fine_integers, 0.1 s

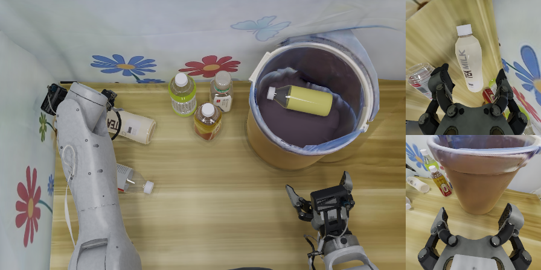R 353 -256 189, 96 11 -27, 11 -99 1, 121. L 588 210 82, 27 -1 -96, 81 -53 24, 98. Camera 207 8 1283, 24 -3 -97, -12 -99 0
35299,-25601,18919,-24542,-1502,-18583,12060,58836,20993,8229,26066,14382,3476,9825

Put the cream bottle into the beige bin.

35299,-25601,18920,-24542,-1502,-18583,12060,58855,20875,5740,25639,14997,2645,9762
